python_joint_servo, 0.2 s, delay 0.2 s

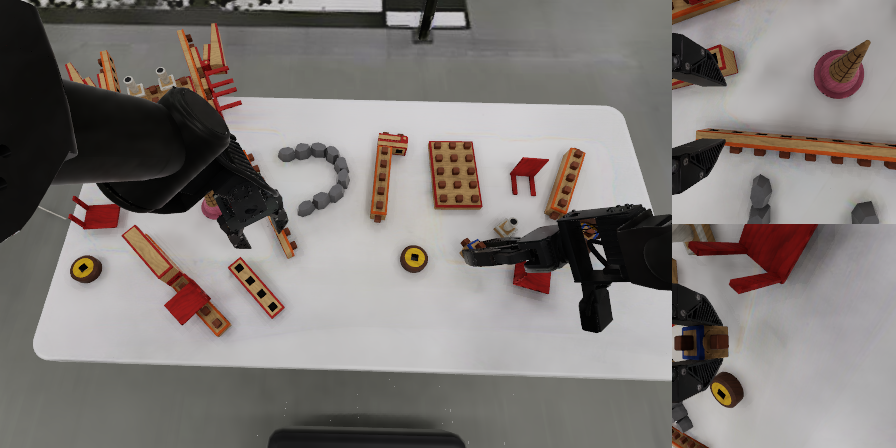R joints -85 -54 114 -92 78 -29 -6, 453 -166 48, 21 54 -82, -51 77 38, 31. L joints 61 163 14 -86 -159 19 27, 471 227 73, 0 0 -100, 52 -86 0, 53. Camera 213 86 740, 39 1 -92, 2 -100 0
right.servo_j([-1.476, -0.940, 1.983, -1.605, 1.360, -0.502, -0.106])
right.gripper.move(0.031)
left.servo_j([1.062, 2.839, 0.236, -1.504, -2.777, 0.337, 0.478])
left.gripper.move(0.053)

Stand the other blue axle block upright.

right.servo_j([-1.447, -0.963, 1.957, -1.589, 1.187, -0.519, -0.068])
right.gripper.move(0.000)
left.servo_j([1.195, 2.910, 0.303, -1.300, -2.784, 0.411, 0.516])
